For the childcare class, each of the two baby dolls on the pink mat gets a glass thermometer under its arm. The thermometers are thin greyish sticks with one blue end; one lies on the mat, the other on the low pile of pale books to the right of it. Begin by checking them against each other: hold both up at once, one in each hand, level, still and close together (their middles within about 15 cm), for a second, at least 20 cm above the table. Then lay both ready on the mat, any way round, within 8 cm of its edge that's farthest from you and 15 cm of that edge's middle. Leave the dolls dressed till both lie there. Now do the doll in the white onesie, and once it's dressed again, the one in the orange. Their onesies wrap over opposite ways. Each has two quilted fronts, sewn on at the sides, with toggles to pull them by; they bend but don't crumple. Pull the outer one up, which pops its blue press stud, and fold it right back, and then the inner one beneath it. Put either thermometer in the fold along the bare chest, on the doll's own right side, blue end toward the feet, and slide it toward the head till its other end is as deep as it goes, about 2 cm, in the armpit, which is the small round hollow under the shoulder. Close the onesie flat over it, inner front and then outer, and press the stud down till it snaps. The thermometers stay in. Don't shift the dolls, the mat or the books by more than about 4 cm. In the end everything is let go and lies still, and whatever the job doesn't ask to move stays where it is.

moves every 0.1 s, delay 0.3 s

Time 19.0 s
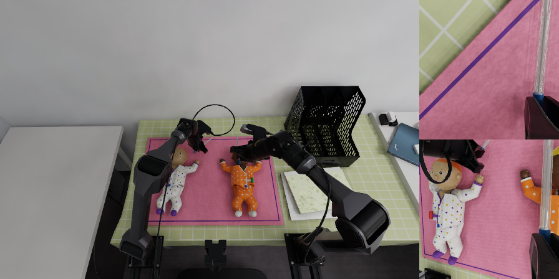C558 R527678339460588526591541502008 L485727377510599511570501429007

L493508499
L494508499498499502517
L494507499498499502517
L494506499498499501510
L495503499
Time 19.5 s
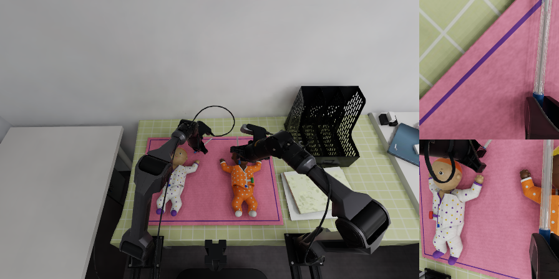C558 R527678339460588526591541502008 L485729378510599512570501428010

L497501499
L499501499
R498506504500502499500 L500501498
R495511508499503498500
R490522516499504496500 L500496499
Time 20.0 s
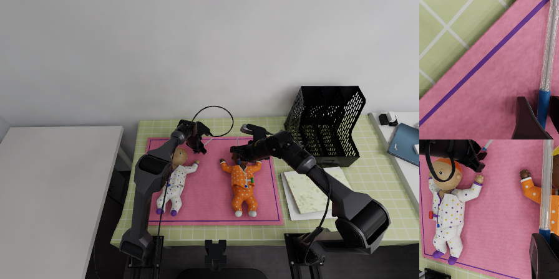C558 R527678339460588526591541502008 L483730378509599511570501429023

R486530522499505495500 L500491499
R485531524500505495500 L500487500500501500500
R485531525500505495500 L499479499501504501500
R484532526500505494500 L497471498502506501500
R483533527500506493500 L496465497503507501500
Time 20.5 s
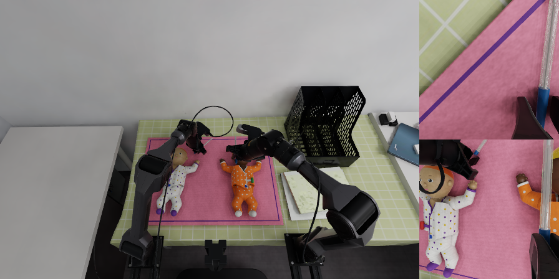C558 R524685343466590525593536497008 L483730377509599510570501429023

R487524519500505495500 L497470499503506500500
R488524519500505495500 L493470495503508500500
R486527522500505495500 L489469490503511501500
R484533525500506494500 L486466485503514502500
R489526517500504495500 L489474488502511502500
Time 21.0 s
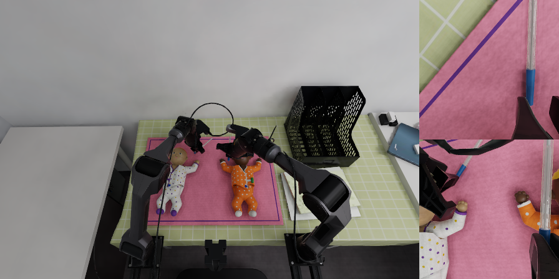C558 R519697352476593526596528490008 L482722375508599509565502424023

R489526517500504495500 L487478485502511502506
R487527520501504494500 L484480482502512502506
R485532523500505493500 L481478478501515503500
R491526516499504494500 L487482485502511502500
R492527515499505494500 L484485481501513502500
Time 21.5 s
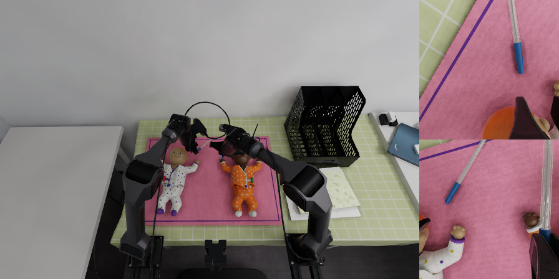C558 R514708360484595527596521484008 L477713370507599509553504415027

R490529517500505494500 L479488476501515502500
R490527516500505494500 L480490477500515502500
R494525510499503495500 L478492476501516503505
R497521506499502497500 L476494472500517503505
R498517503 L478495475500515503500
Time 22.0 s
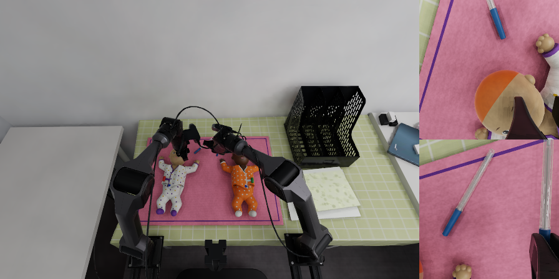C558 R508719369493596529596514477008 L469708361505600507535505407028

R499516501 L477496476501516502500
R499516501 L476497474501517502500
R499513501 L481497480502514502500
R500510500 L481499479502514502505
R501508498 L478501477502514501505
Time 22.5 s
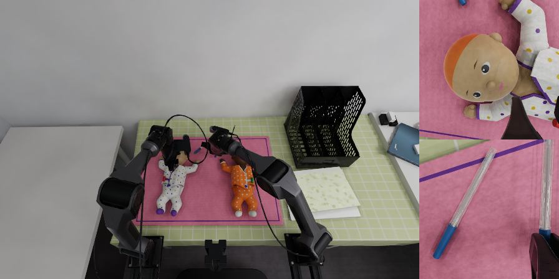C558 R507727371497596528596510475008 L460708348502600502515502401032

R501507498 L478502477502514501500
R501507498 L482502481502512501500
R502507498 L486501486502510501500
R501506498500500499518 L491499493502506500500
R501503499500500499518 L496497498502503500500
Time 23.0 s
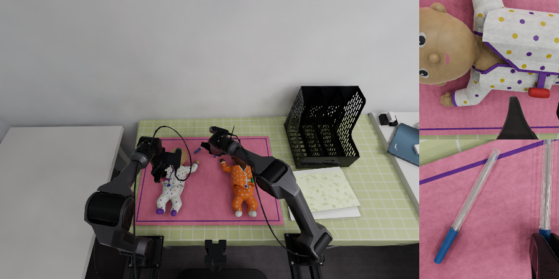C558 R506728371497596528596511475008 L451709337500600501495501400037

R500501499500500499510 L499497501503502500500
L500497502
L500497502
L501497502
L501498501
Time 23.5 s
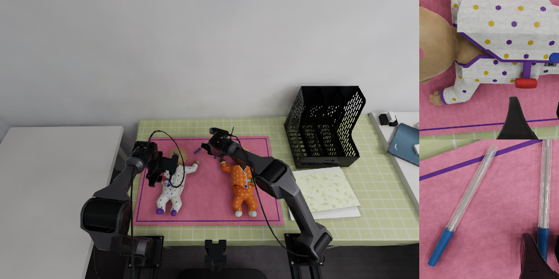C558 R507729371498596528596510475024 L448709334500600500489500401037

hold
R500495500
R500491500
R500485501
R499481501
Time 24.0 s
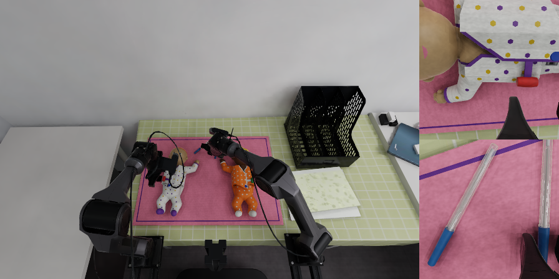C558 R507729371498596528596510475024 L448709335500600503488503401037

R499480501
R498479501
R497480501
R497482501
R497483501
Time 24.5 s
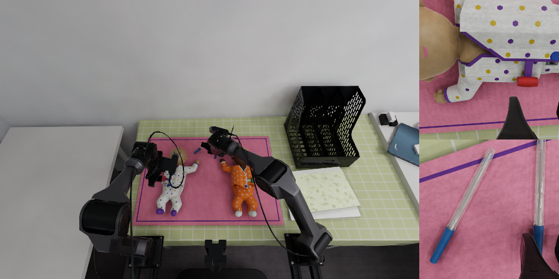C558 R507727371499596528596508474024 L448709335500600503488503401037

R497482501
R497481500
R497483500
R496486500
R496489500
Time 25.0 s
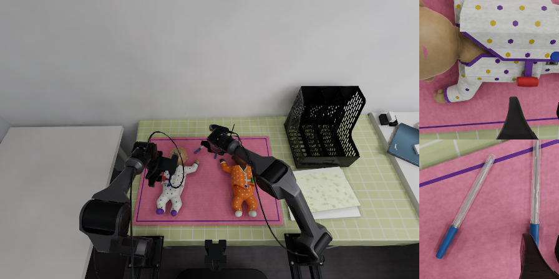C558 R507723371500596528596508474024 L448709335500600503488503401037

R496490500
R496491500
R496491500
R497492500
R498494500
R499497500
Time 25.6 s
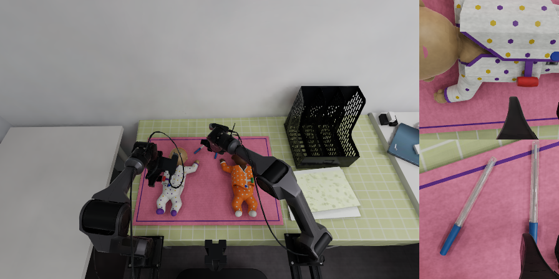C558 R507721371499596528596508474024 L448709335500600503488503401037

hold
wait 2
R504496497499495499500 L502505501
R507492493499490498500 L503510501
R511488489498483496500 L505517501
R515487486497479495500 L506523500499501500500
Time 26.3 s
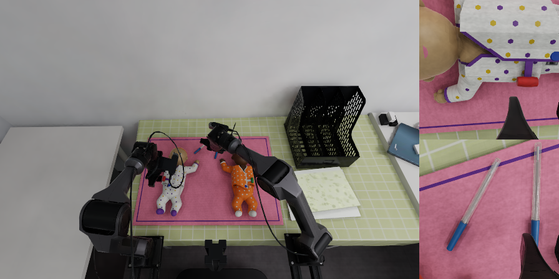C558 R506719371498596529596510475024 L448709335500600503488503401037

R518488484497478494505 L505523500
R520488484497477494505 L503521500
R522489483497477494500 L502514500
R523491482496477493500 L502509500
R523494482496477494500 L502505499498500500494
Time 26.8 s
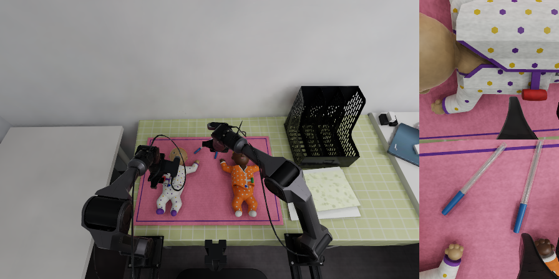C558 R510712366495596526600505501027 L449715335500600504487504401037

R523496481497477494500 L502504499498500500494
R522499482497477495500 L502504499498500500489
R521500483498477496500 L502504499498500500489
R520501484498477497505 L502503499499500500489
R519502484498477498505 L502501499499500499489
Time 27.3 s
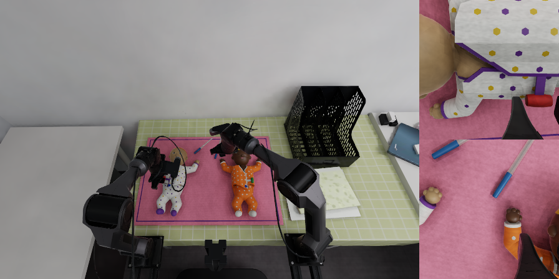C558 R518707359494598520594498534028 L449716335500600504487504401030

R519503483499476498500 L504494500500500499489
R520504483499476498500 L506488499500500500490
R520505483499476498500 L513478499500500499494
R520505484499477498500 L517469499500500499494
R518505485499478498500 L524465498501500499494
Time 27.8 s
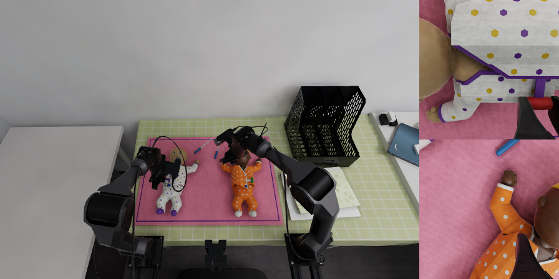C558 R526705351493599515577496564032 L450717335500600503486503401021

R517505486499479498500 L531465497502500499504
R513505490499484498500 L526471498
R513505490499486499500 L530478497
R514505488499486499500 L534483497
R515506488499486499500 L535485497
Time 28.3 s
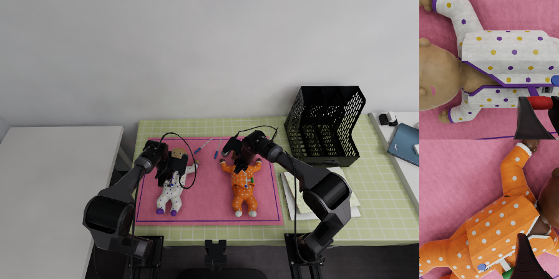C558 R534705344492599510551496586032 L458707334500600501486501401021

R516506487499485499505 L537492497
R517507485499484500505 L538500496
R516507486499485500500 L536503496
R516507486499485500500 L535510496
R516507486499485500500 L535516496
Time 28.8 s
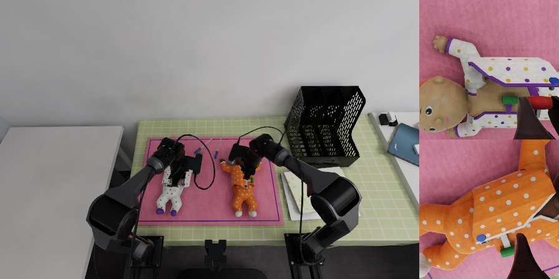C558 R539706339491599507532496595035 L473703332500600502487502401021

R514507488499486500500 L532518497
R512507489499487500500 L528524497
R511506490500488500500 L525528498501500499500
R510506491500490500500 L521528498
R507506495499495500500 L516533499
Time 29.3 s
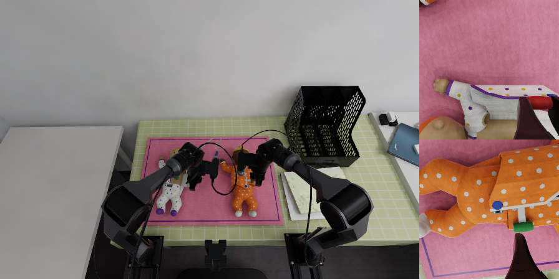C558 R545707334490599503509498600036 L487709330500600502487502401021

R504505498 L513537499
R503505499 L508533500
R503505499 L505527500
R503505499 L502515500
R503505499 L502506500
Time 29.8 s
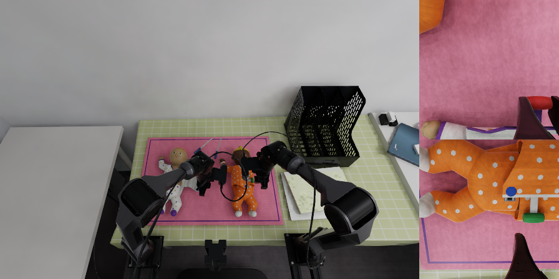C558 R548707332490599502498498600037 L495723330500600502487502401021

R502504499 L501501500500500499518
R501503500 L501500500500500499518
L501499500500500500510
hold
hold
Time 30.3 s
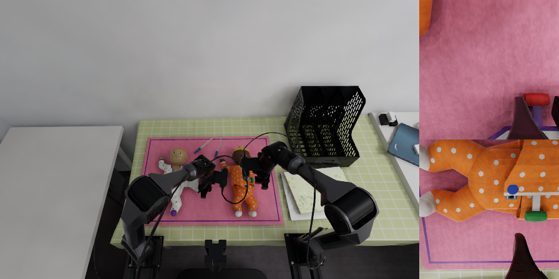C558 R548708331490599501499499600037 L495728330500600503487502401032

hold
L500493501
L500487500
L500472501
L499460501
L499466501
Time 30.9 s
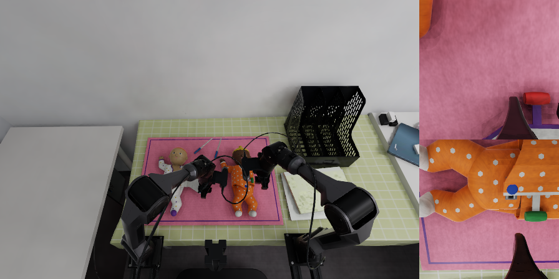C558 R548708331490599502499498600037 L496728330500600503487503401037

L492472502
L485476503
L473479507
L463482510
L469488508
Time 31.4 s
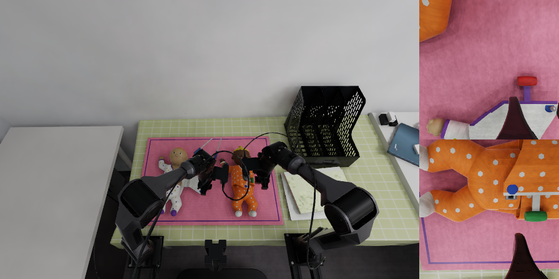C558 R548708331490599501499498600037 L495718330500600502487502401037

L466491506
L462492507
L458491507
L469492505
L473493503
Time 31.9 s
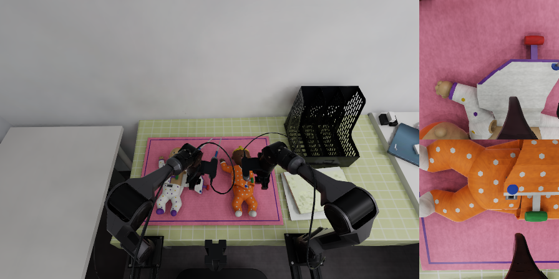C558 R548708331490599501499499600037 L484713334500600503487503401037

L475493503
L475493502
L478494502
L481495501
L484495500
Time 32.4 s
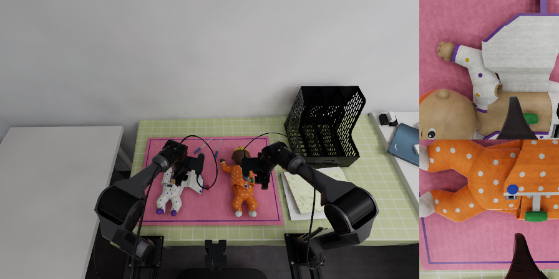C558 R548708331490599501499499600037 L472711337500600503487503401037

L489496498
L490496498
L490496498
L489495499
L488495499
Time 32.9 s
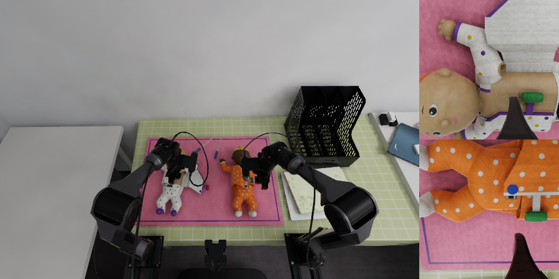C558 R548708331490599501499499600037 L466710338500600503487503401037

L490496499
L493496498
L496496498
L497496497
L497496497
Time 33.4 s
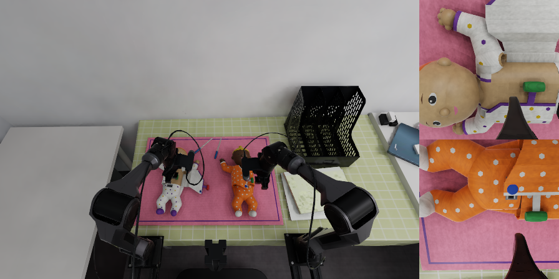C558 R548708331490599501499499600037 L463709338500600503487503401037

L497496497
L497498498
L498499498
hold
hold
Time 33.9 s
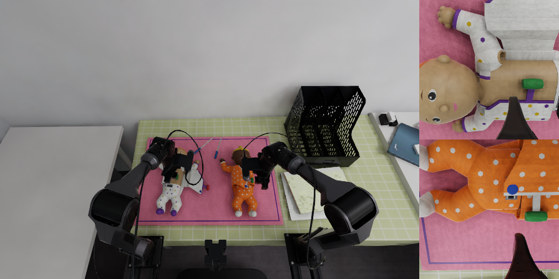C558 R548708331490599501499499600037 L463709338500600503487503401037

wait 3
L501506500501500500500
L503512499
L504518499
L505522502502500500500
L506522502
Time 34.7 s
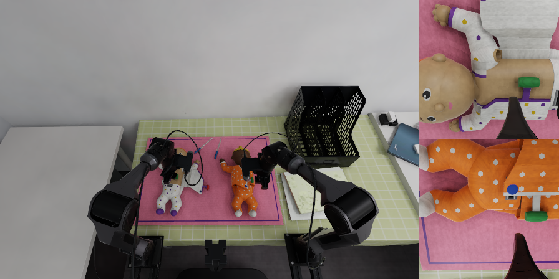C558 R548708331490599501499499600037 L462709337500600502487502401037

L505521503
L504514503
L503509503
L503505502501500501494
L503505502501500501494
